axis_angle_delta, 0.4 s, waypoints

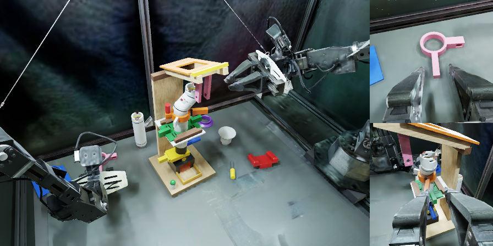R 214 -145 280, 17 97 -14, 98 -18 0, 19. L 297 218 15, 87 -14 -48, -17 -99 -1, 36. Camera -225 189 633, 67 -32 -67, -42 -91 1

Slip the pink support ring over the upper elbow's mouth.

right position: 0.0 0.0 0.0; rotation: 0.92 -0.32 -0.21 0.1; gripper: 2.0
left position: 0.3 0.2 -0.3; rotation: -0.38 0.52 0.77 1.2; gripper: 3.2
